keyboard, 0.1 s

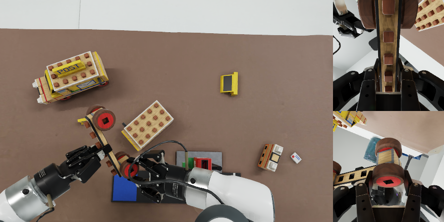R -81 602 -67, -90 41 18, -1 38 -92, 52. L -149 572 -7, 76 31 57, -56 77 32, 32. Camera 878, 2 99 15, 100 -2 0

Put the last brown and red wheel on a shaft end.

R> r1 z27 L> a1 w1 x32
